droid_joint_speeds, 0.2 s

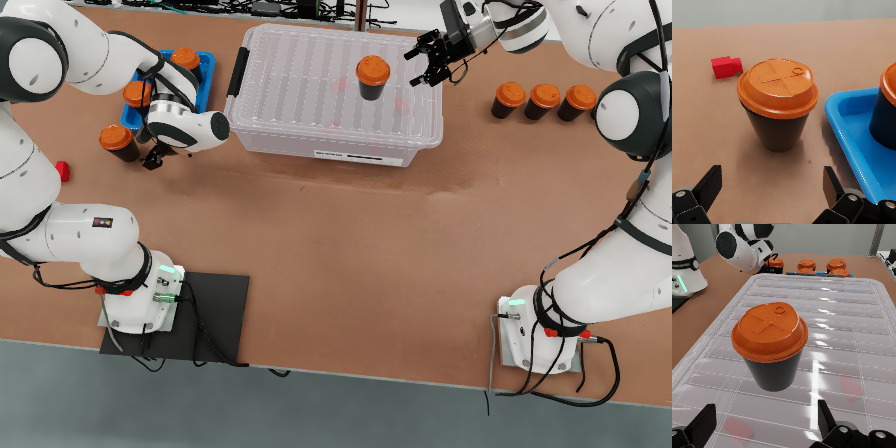R joints 17 25 2 -102 63 116 -118, 572 -132 249, -15 80 -58, 98 19 0, 89. L joints 5 15 -22 -151 75 116 -164, 371 609 66, 11 81 -57, 99 -14 -1, 89. Camera -202 -2 1038, 37 2 -93, 9 -100 1

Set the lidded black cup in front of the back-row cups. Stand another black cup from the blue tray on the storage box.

[0.00, 0.00, 0.00, 0.00, 0.00, 0.00, 0.00, 0.00, 0.02, 0.01, -0.02, 0.00, 0.00, -0.01, -0.01, 0.00]
